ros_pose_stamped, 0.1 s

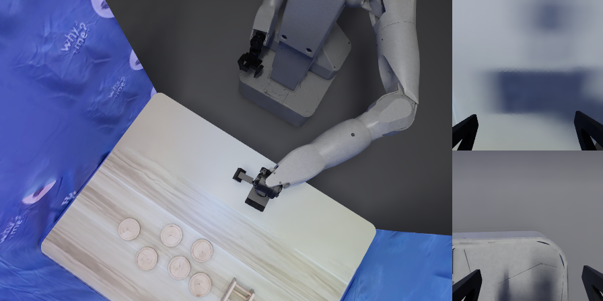R 159 -192 -402, 38 1 -92, 0 -100 -1, 89. L 766 181 69, -1 1 -100, -100 -5 1, 89. Base. Camera 905 124 1091, -19 -12 -97, -53 85 0
right_pose: {position: {x: 0.1589, y: -0.1925, z: -0.4022}, orientation: {x: -0.981, y: 0.003, z: -0.196, w: 0.006}}
right_gripper: {position: 0.0890}
left_pose: {position: {x: 0.7659, y: 0.1810, z: 0.0685}, orientation: {x: 0.726, y: -0.688, z: -0.006, w: 0.001}}
left_gripper: {position: 0.0891}
base: {forward: 0.0000, left: 0.0000, turn_left: 0.000}

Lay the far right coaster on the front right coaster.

right_pose: {position: {x: 0.1578, y: -0.1930, z: -0.4025}, orientation: {x: -0.981, y: 0.003, z: -0.195, w: 0.006}}
left_pose: {position: {x: 0.7688, y: 0.1826, z: 0.0758}, orientation: {x: 0.726, y: -0.687, z: 0.001, w: -0.002}}
